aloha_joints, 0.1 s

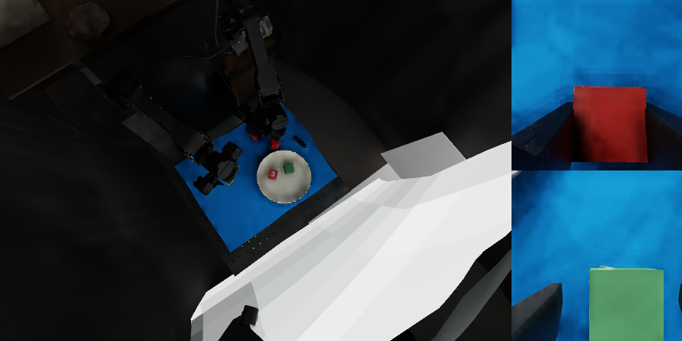R joints 16 124 106 -47 0 0, 496 -105 81, 39 12 -91, 28 -96 0, 53. L joints -15 119 83 -37 22 49, 418 73 24, 18 -43 -88, -92 -38 0, 25. Camera 681 -114 1046, -15 10 -98, 58 82 0
[-0.260, 2.073, 1.450, -0.640, 0.383, 0.858, 0.29, 0.287, 2.168, 1.847, -0.828, 0.003, -0.001, 0.62]

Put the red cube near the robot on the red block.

[-0.260, 2.056, 1.478, -0.686, 0.383, 0.858, 0.21, 0.287, 2.168, 1.893, -0.876, 0.003, -0.002, 0.61]
